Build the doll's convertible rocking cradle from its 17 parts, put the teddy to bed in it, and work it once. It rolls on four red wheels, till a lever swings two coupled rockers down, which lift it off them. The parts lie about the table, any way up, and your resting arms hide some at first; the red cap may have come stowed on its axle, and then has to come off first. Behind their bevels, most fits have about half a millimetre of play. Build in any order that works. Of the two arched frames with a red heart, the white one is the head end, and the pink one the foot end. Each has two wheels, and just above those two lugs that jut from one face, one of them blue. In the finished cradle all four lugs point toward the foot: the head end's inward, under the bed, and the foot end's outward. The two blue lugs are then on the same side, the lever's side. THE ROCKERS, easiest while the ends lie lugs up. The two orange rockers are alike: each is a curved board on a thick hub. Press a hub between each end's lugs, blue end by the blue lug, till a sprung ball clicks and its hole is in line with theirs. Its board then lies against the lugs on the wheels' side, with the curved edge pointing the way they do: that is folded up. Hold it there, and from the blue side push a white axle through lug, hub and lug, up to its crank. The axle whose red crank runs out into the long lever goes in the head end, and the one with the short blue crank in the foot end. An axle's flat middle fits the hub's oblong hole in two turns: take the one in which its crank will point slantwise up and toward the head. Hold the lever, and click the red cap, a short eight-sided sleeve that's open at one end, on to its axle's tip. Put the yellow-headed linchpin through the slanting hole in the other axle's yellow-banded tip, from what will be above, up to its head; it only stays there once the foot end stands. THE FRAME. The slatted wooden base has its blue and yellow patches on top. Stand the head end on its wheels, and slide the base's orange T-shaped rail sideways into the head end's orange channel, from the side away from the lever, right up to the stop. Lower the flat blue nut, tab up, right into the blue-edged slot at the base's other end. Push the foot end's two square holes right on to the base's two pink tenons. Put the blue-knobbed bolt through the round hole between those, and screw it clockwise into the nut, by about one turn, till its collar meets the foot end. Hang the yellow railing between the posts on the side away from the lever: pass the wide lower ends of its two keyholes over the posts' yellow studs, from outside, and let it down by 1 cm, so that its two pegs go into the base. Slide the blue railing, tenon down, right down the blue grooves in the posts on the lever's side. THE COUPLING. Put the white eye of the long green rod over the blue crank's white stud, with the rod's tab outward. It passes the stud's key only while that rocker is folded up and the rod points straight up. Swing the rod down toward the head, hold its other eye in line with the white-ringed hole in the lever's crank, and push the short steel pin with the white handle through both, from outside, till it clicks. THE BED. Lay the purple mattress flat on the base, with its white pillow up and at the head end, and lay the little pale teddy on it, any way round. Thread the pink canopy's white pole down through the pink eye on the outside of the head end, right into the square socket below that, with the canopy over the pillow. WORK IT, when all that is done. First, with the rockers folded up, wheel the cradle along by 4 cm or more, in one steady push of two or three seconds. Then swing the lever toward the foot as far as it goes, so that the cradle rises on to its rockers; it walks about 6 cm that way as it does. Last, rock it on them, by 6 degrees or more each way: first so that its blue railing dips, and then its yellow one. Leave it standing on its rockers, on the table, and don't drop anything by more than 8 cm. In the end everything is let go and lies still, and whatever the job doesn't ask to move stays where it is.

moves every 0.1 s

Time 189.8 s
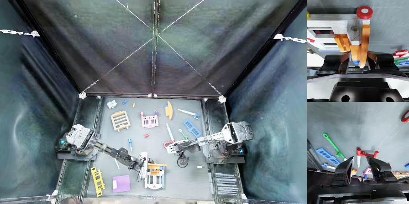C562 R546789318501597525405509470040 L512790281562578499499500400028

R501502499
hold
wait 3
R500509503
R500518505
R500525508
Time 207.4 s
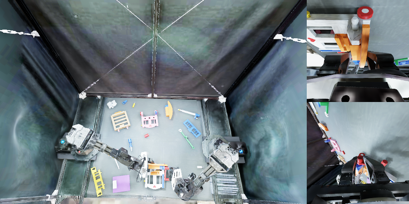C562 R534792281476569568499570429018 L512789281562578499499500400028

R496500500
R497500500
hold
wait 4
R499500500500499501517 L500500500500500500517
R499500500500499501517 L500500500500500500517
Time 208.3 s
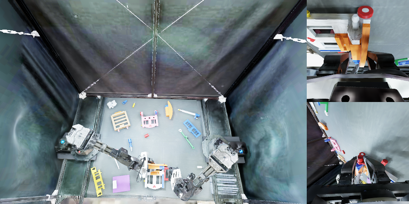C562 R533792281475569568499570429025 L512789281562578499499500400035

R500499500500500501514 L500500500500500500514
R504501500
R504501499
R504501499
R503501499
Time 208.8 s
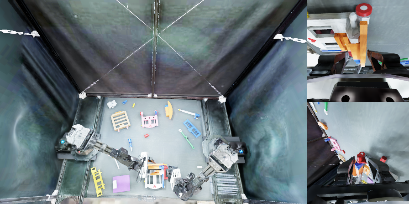C562 R532792281475569568499570429033 L512789281562578499499500400043

R506492491 L493491500
R508484484 L485482500
R508479479497506509500 L481469505495492500500
R508478481495511518500 L480462511490485501500
R505484489490520530500 L485472523482470502500
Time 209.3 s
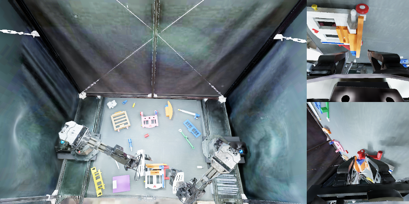C562 R535787277474567569486568428033 L507781283562578501507495400043

R503489496487525537500 L491484534475458504500
R502494501485526540500 L495497541471451504500
R503496504485526541500 L497500543471449502500
R503497503483525541500 L497500539472449500500
R504497502482524541500 L496500537472450500500
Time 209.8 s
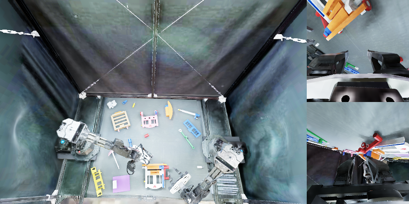C562 R536784277461562568420514441033 L503780301552585511575461447043

R504498501480523540500 L495500535473449499500
R505499501478522539500 L494500535473448499500
R505499500476522539500 L492501532474448498500
R505499499475521539500 L491502531475447498500
R504500498474520538500 L491501529476447498500
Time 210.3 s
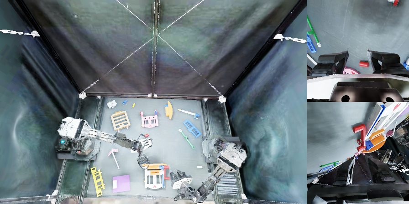C562 R538784277448557564419444484033 L499782316541590516582456536043

R505501498472520537500 L490502527477447498500
R505502498470519536500 L490502526477447497500
R505501497469519536500 L489504525478447498500
R505502496468518534500 L490503523479446498500
R504502496468518533500 L490503522479446498500
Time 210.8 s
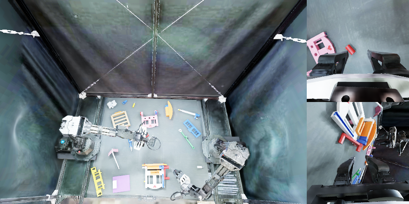C562 R539785276437552557466415541033 L494784327530594516520478595043

R504502496470515528500 L490502521480446497500
R503502496474512524500 L490502521481446498500
R503502497481508517500 L495506516486459498500
R503501497488505511500 L499511511490472499500
R502500498494502505500 L503513506495486499500
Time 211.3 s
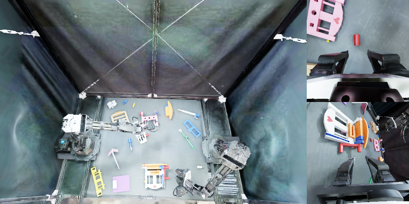C562 R540786275431550552500428569033 L490787334523597512456499590043

R502500499497500502500 L505512503498494499500
L504507501
L503502501
hold
hold
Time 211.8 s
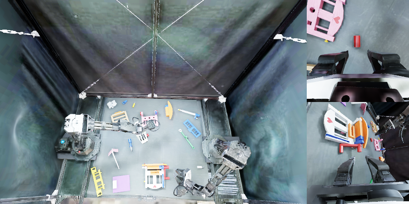C562 R540786275430550551500429570033 L491789334523597512454500589043

hold
hold
hold
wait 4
R494505505501498500500 L503508501
R489508510502497500500 L505517502
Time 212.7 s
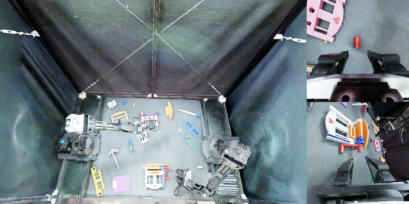C562 R540786275429550549499429570033 L491791335523597512453501588043

R485512515502497500500 L505521503
R483514518503498500500 L504521503
R487513514 L501514503
R492509509 L499507501
R497506506 L498503500
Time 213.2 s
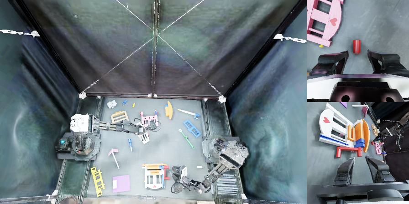C562 R534789279426548547497428569033 L493797336524596512453501588043

R499506505 L497502499
R500505505 L497502500
R500505505 L498501500
R500505504 L498501499
R500504504 L498501499
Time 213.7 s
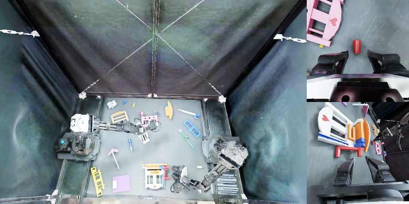C562 R534790279427548548497427569033 L493797336524596512453501588043

R500502502 L498501500
hold
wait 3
R498501502 L501504501
R496502503 L502508501
R495503503 L503513501
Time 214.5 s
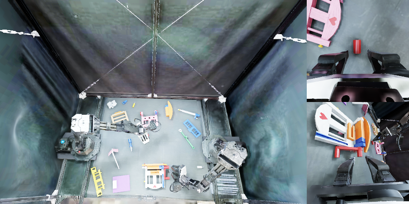C562 R534791281427548549497427568033 L493798336524596512453501588043

R495503503 L503516502
R496502501 L503513502
R498500500 L502510502
L501506502
L500503501
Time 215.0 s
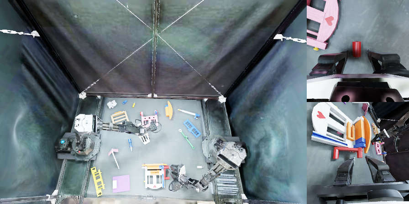C562 R533792281427548549497427568033 L494802336523597512454501589043

L500502502
hold
hold
R500500499500500500466 L500501501500500501460
R500499499499500500466 L500501500500500500460
R500499499499500500480 L501500500500500500472
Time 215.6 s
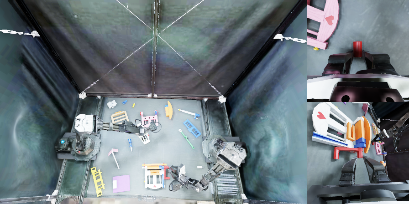C562 R533792281427548549497427568018 L494803336523597512453500589018

R500500499500500500483 L501499500500500500483
R500500499500500500483 L501499500500500500483
R500500499500500500483 L501499500500500500483
L501488500
L501477500
L500467493497502498490
L499461485495504496490
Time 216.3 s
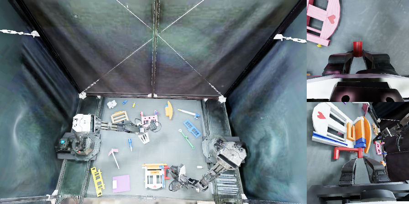C562 R533792281427549549497427568018 L493798335522597509454502589018

L494471466487508494490
L487484448481511493490
L481494437477512493490
L480497432476512492490
L480497430475513492490
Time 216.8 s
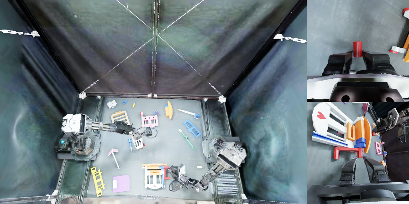C562 R533792281427549549497427569018 L486793313529593477472531591018

L480498431475512493490
L479498432475512493490
L478498431474512494490
L482498437476511495490
L486499442478510496490
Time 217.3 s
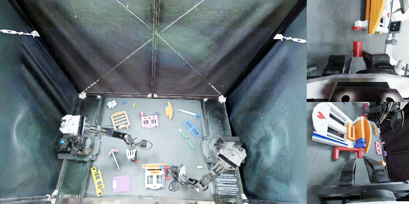C562 R533792281428549549497427569018 L479792286530575441493563577018

L498502463486506499490
L508502480492502500490
L512500492497501500490
L511499496
L506499496
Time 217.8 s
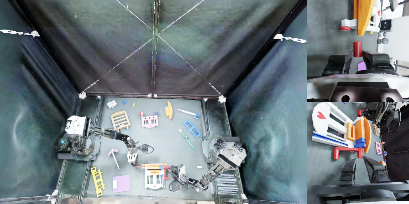C562 R533792281428549549497427569018 L481793280529569434496570572018

L502499496
L500499496
L500499496
L500499496
L500499496
L500500497
L500499498
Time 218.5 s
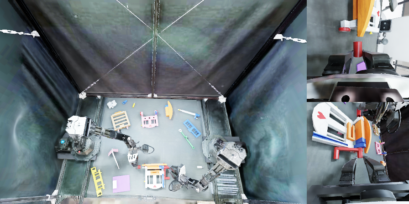C562 R533792281428549549497427569018 L481793279528569433496570571018

hold
hold
hold
L503500498
L505499497501501500490
L503500497
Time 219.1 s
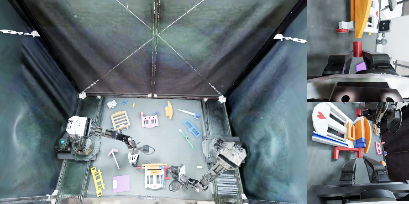C562 R533792281428549549497427569018 L482792278528569433497570571018

L502500499
hold
hold
hold
hold
hold
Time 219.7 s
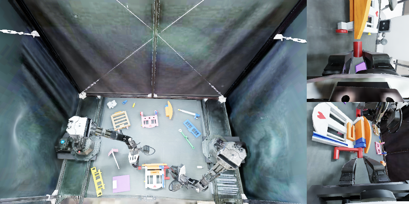C562 R533792281428549549497427569018 L482792278527569433497570571018

hold
hold
L504500500502500499490
L508501500504500499490
L510501500503500499490
L510500500
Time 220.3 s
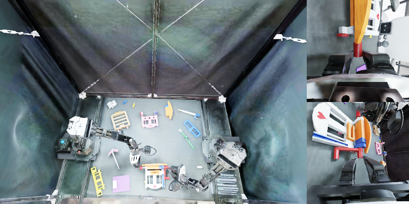C562 R533792281427549549497427569018 L485793278528571436497568574018

L510500501
L510498500
L508499500
L508499500
L510498500
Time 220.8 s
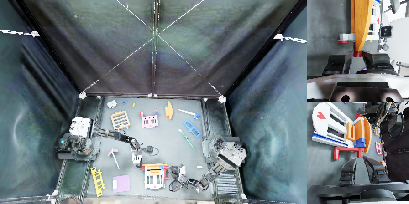C562 R533792281427549549497427568018 L488793278528572436497567574018

L507499500
L504499500
L503498501
L503498501
L504498501
L503498501
L503498501
L503498501
L503499501
L503498501
L503498501
L503498501
L503498501
L502499501
L502499501
L502499501500499500515
L502499501500499500515
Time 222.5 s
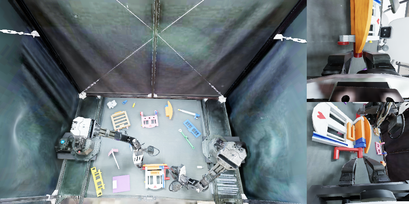C562 R533792281427549549497427568018 L490793278528571436497568574025

L502499501500499500512
L497502500
R501500498 L496502500
R501500498 L496502500
L497502500
L493493509
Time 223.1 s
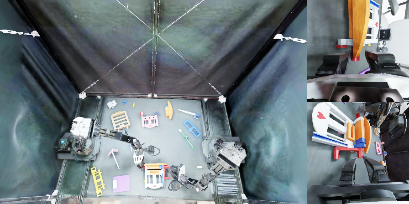C562 R532792282428549549498427568018 L490792278528571436497567574031

L490484517
L481477530503505497500
L473476538507511495500
L462485545511519492500
L455494548514525489500
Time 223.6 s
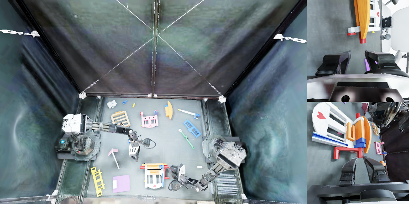C562 R532792282428549549498427568018 L480785293523575438514560579031

L450500549516528489500
L449501549517528489500
L448501549517528490500
L449501549516529489500
L449502549516528490500
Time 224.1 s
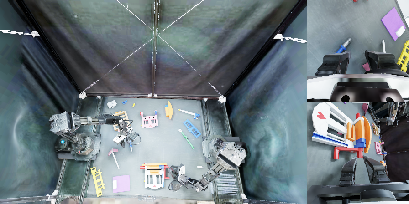C562 R532792282428549549497427568018 L459785316513586451558533574031

L449503549516528490500
L449503548516528490500
L449503548516527491500
L454503542514523492500
L460503536512520494500
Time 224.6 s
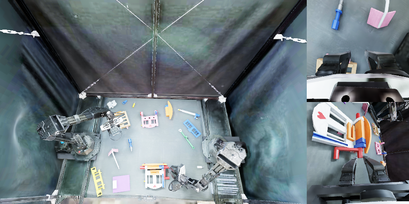C562 R532792282428549549497427568018 L439785337512594468588505547031

L471503523508514496500
L480503514505509498500
L489504505502505500500
L494504500
L497503498
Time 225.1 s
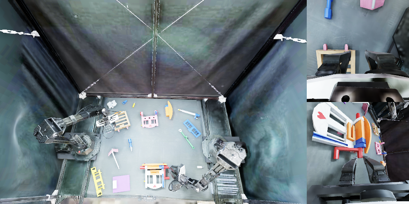C562 R532792282428549549497427568018 L433785343512596474593499538031

L498503497
L498503497
L499503498
L500502499
L499502498
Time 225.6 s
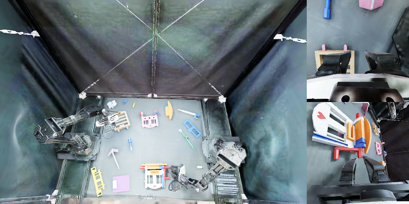C562 R532792282428549549497427568018 L433786343511596473593499537031

hold
hold
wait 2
L501504511
L501508522
L502513533
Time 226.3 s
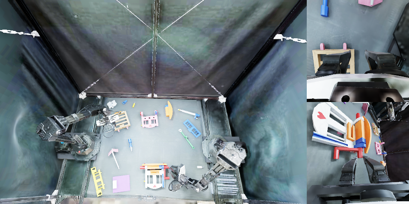C562 R532792282428549549497427568018 L432789346510595472593501536031

L502517537
L504523524
L505527510
L506522501
L503518496
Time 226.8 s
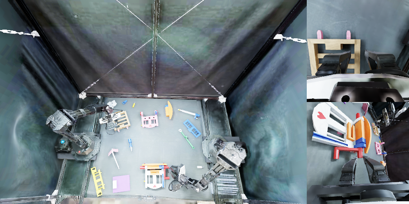C562 R532792282428549549497427568018 L434799352511596473593500537031

L503512496
L502510496
L501506497
L501504498
L500502498
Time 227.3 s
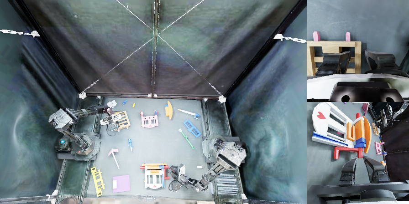C562 R532792282428549549497427568018 L434802351511596473593500537031

hold
hold
hold
L499500499499500500469
L500499499499500500469
